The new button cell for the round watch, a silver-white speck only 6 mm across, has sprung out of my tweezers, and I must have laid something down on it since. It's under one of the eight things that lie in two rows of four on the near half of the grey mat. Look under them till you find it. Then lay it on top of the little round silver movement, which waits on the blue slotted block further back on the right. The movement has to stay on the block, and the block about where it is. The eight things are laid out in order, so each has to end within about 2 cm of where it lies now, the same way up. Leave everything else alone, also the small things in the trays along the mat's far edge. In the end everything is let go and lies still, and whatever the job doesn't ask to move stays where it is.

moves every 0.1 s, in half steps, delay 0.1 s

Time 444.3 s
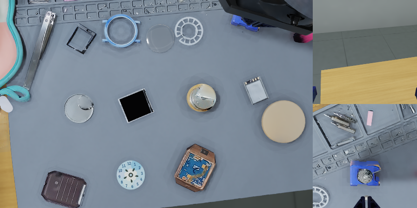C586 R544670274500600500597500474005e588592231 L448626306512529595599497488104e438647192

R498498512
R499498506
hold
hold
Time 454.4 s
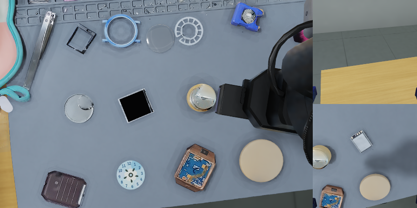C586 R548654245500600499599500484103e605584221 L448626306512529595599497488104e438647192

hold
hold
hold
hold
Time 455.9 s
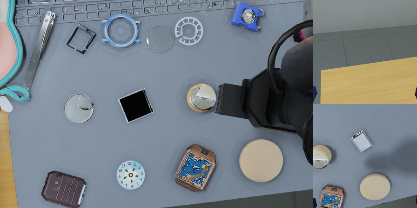C586 R548654245500600500599500484103e605583221 L448626306512529595599497488104e438647192

done
